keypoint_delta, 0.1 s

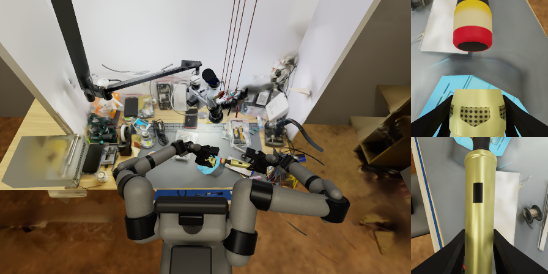R 252 1070 528, -56 82 15, 27 1 96, 29. L 65 1137 582, 64 74 -20, -29 -1 -96, 50. Camera 1172, 2 84 55, 100 -3 0

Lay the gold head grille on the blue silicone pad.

R503500500507500530491499474 L502503499512501542487500461
